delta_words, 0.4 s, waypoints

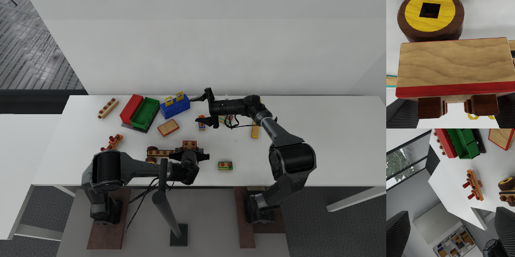R 15 644 505, -88 42 24, 25 82 -51, 83. L -13 798 405, 0 68 73, -100 -1 1, 63. Camera 889, 0 84 54, 100 0 0

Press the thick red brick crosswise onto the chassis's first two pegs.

R right 2 down 2 near 1 tipright 1 open 1 L up 2 away 1 tipaway 0 close 35
